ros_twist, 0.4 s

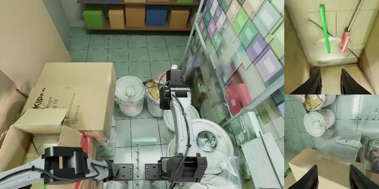R 301 -121 367, 40 9 -91, -91 -1 -41, 43. L -35 464 301, 34 11 -93, 0 99 12, 28. Camera -94 1 1041, 54 -2 -84, -1 -100 2

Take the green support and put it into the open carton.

right_twist: {linear: {x: 0.000, y: 0.000, z: 0.000}, angular: {x: 0.00, y: 0.00, z: 0.00}}
right_gripper: {position: 0.044}
left_twist: {linear: {x: 0.000, y: 0.001, z: 0.010}, angular: {x: 0.01, y: 0.00, z: 0.00}}
left_gripper: {position: 0.029}
